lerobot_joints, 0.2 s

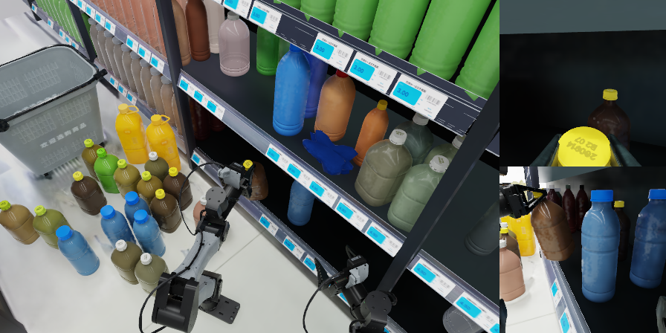R joints 14 9 20 -7 -34 2, 174 -89 285, 67 74 5, 74 -67 1, 98. L joints 9 49 28 34 14 -4, 332 243 342, 97 -8 21, -9 -100 2, 29. Camera -344 -78 1197, 59 28 -75, 42 -91 0
{"right_j1.pos": 14.2, "right_j2.pos": 9.3, "right_j3.pos": 19.8, "right_j4.pos": -7.1, "right_j5.pos": -33.6, "right_j6.pos": 1.7, "right_grip.pos": 100, "left_j1.pos": 9.0, "left_j2.pos": 49.3, "left_j3.pos": 27.6, "left_j4.pos": 34.0, "left_j5.pos": 13.6, "left_j6.pos": -3.6, "left_grip.pos": 30}

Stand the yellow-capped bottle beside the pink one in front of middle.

{"right_j1.pos": 14.2, "right_j2.pos": 9.3, "right_j3.pos": 19.8, "right_j4.pos": -7.1, "right_j5.pos": -33.6, "right_j6.pos": 1.7, "right_grip.pos": 100, "left_j1.pos": 7.2, "left_j2.pos": 52.3, "left_j3.pos": 29.2, "left_j4.pos": 35.1, "left_j5.pos": 11.4, "left_j6.pos": -3.1, "left_grip.pos": 0}
